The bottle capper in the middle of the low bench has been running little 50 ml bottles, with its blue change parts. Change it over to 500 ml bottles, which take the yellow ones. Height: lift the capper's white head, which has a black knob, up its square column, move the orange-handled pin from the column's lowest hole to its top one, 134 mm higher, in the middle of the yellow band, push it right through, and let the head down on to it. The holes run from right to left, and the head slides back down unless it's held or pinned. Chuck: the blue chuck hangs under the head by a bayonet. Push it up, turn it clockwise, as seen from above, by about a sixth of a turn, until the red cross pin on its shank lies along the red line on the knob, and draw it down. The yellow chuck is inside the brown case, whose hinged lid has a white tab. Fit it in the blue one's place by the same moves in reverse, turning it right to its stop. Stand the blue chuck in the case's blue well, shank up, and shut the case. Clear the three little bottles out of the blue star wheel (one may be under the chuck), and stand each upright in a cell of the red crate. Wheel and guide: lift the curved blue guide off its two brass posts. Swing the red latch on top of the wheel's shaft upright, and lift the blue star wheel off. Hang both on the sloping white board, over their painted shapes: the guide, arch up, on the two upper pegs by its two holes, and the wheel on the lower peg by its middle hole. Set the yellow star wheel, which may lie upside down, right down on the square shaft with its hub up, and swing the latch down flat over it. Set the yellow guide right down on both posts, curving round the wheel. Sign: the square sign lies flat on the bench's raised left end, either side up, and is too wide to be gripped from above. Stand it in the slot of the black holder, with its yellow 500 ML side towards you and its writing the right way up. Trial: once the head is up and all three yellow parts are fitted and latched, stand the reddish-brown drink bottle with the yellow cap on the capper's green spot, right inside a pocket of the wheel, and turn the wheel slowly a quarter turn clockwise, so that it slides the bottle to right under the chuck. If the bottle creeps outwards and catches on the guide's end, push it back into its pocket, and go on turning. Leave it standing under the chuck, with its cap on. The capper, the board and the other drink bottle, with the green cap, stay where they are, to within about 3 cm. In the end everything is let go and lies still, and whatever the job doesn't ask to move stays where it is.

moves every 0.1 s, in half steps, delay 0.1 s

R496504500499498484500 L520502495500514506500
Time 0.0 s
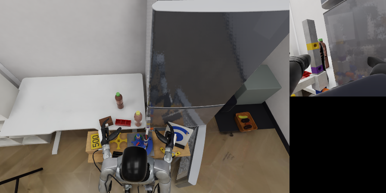C558 R538787361441476577577515563103e535770259 L447781367564486576424501565103e444770264

R490510501500496468500 L539506488499530512500
R484512501499492454500 L555508483499542516500
R482514501499490452500 L559506483499544516500
R480512501499490450500 L557506483499542514500
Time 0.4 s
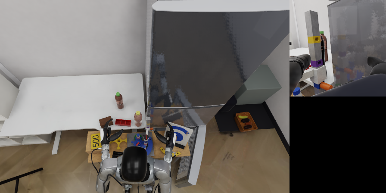C558 R537789361436486576576502565103e536770259 L455782365577493563436496577103e440768265

R482512501499492452500 L557504485499542514500
R482512501499492450500 L555504485499542514500
R482512501499490450500 L555504485499542514500
R482510503501490450460 L553506483499542514460
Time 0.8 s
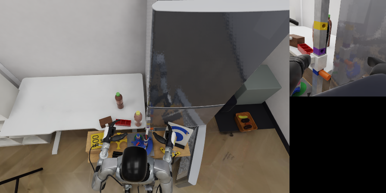C558 R535792361431506572571483568103e539770259 L466784362591501541459492591103e434767268

R482508503501490452460 L553506485499542514460
R484510503501492452460 L553506485499542514479
R484510503499492450478 L553504485499542514500
R486510503499492450490 L551506485499540514500
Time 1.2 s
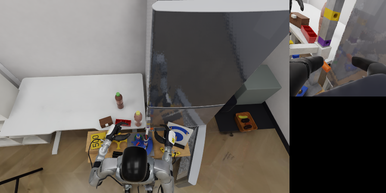C558 R534794361431525568559465572045e540769260 L477785359598511515486490598062e430766274

R486510503499492450500 L551506485499540514500
R488510503501492450500 L551506485497540514500
R486510503501492450500 L551508485497542516500
R488510503501492450500 L551510487497540516500
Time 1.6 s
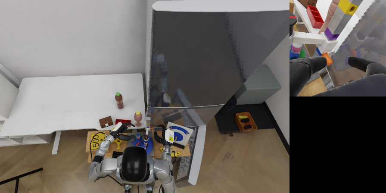C558 R532796361437544565544451575038e541769260 L487786355598519489513491599062e428766282

R488508503501494450500 L549510487497540516500
R488508503501494450500 L549512487497540516500
R488506505501492450500 L549510487497540516500
R486508505501492450500 L549510489495540516500
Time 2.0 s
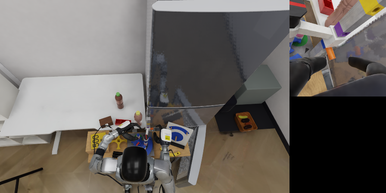C558 R530798361449560561525442578038e542769260 L498788351589528464539494592062e428766293

R486508503501492452500 L549508489497538516500
R492504502502496466500 L532506494497524510500
R491510511503498478500 L512502499498510504500
R489516517503498486500 L500496508
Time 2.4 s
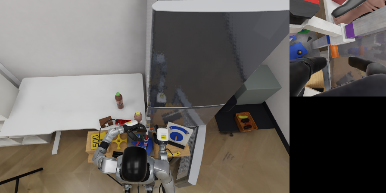C558 R529799361462571559507438578038e542769261 L505791347577535446557500582062e432765303

R489524517501498488500 L499490512
R493526512499498490500 L499486514
R495520510502500492500 L499486514
R495514510502500492500 L499488512
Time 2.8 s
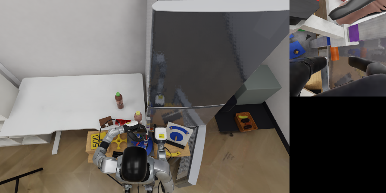C558 R527803364465573559503438578038e541771264 L505791347576535446558501581062e432765303

R495514510502500492500 L499488510
R493512510502498492500 L500490506
R493512510502500494500 L500494504
R494508508
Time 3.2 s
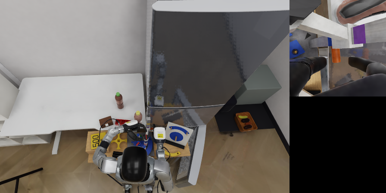C558 R526805365467574559501438578038e540772265 L505790348577535446557499582062e432765304

R498502506
hold
R498496502
R498496502
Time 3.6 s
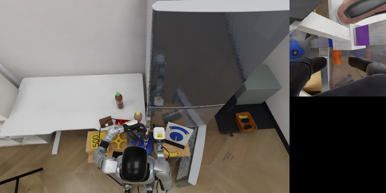C558 R526807366468574559501438578038e539773266 L505790348577535447557499582062e432765304

R498496504
R500496502
hold
hold
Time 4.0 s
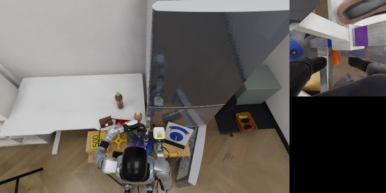C558 R526806366468574559500437578038e539773267 L505790348577535447557499582062e432765304

hold
R496508506500498498500 L510504491
R495516510 L517506487
R495522510 L521510483
R496520504 L517514485
R496516504 L513516485
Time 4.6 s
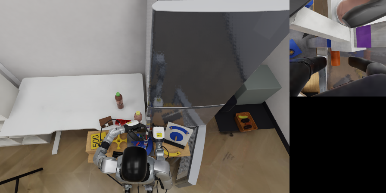C558 R525808367469574559499437578038e539773268 L507790347578534447557498582062e432766303

R494514506 L513514485
R494514506 L513514483
R494514506 L513514483
R494514506 L513514485
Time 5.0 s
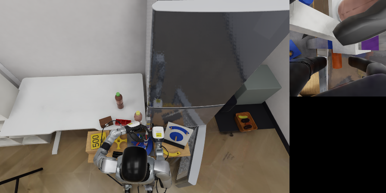C558 R525810368469574559499437578038e539774270 L509791346578534447557498582062e433766302

R494510504 L509512487
R496506500 L506510492
L502510492
L502510494
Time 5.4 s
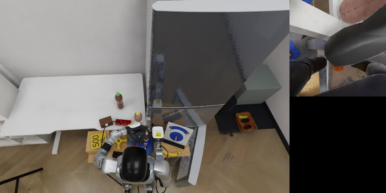C558 R524811369469574559499437578038e538774271 L511791345578534447557498582062e433767301

R498502500500500500465 L502510494498500502460
R498502500500500500465 L502510494498500502460
R498502500498500500492 L502506496498500502468
R498500500498500500492 L502504498500500502476
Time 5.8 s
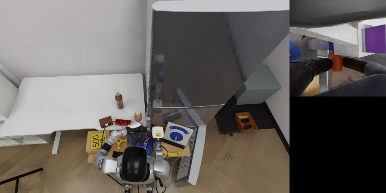C558 R524811369469574559498437578015e538774271 L511792344577534446557499582031e433767301

R500500500498500500492 L500504498500500500476
L500502498500500500479
L500500500500500500479
L500500500500500500479
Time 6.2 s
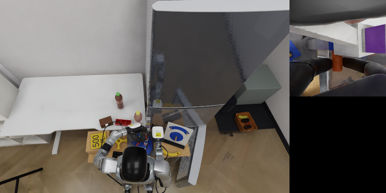C558 R524812369469575559499438578015e538774271 L511792344577535447557499582027e433767301

hold
hold
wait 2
L500494498
L500488500
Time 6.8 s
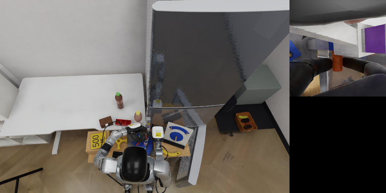C558 R524812369469575559499438578015e538774271 L511792344577535447557499582027e433767301

L500482500
L500478500
R510500501 L500480500
R520500501 L500486500
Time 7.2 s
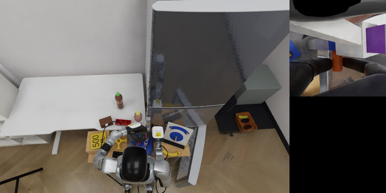C558 R524812369469575559498438578015e538774271 L511791344577535447557500582027e433767300

R528500502 L500490500
R536500502 L500490500
R540502504 L500490500
R540500504 L500492500
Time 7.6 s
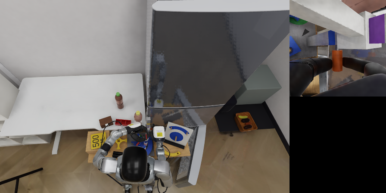C558 R527811369468575558497438578015e540774271 L511790344577535447557500582027e432767300

R540500504 L500494500
R540500504 L500494500
R536500504 L500496500
R532500504
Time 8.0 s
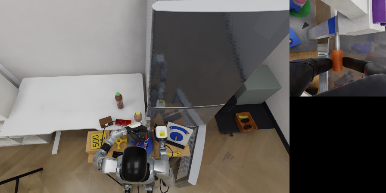C558 R531812369468575558497438578015e543773272 L511789344577535447557500582027e432767300

R532498502
R532498504
R532496504
R534498504
